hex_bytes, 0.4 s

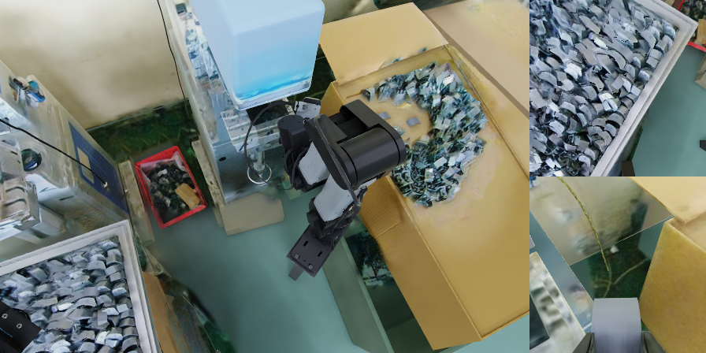R 109 771 499, 17 41 90, 98 2 -19, 21. L -366 512 -34, -35 90 27, 60 0 80, 98. Camera 808, 1 92 39, 100 -1 0

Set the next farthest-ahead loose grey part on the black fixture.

82F5EA83CA9679F693DCA800800800800800800000
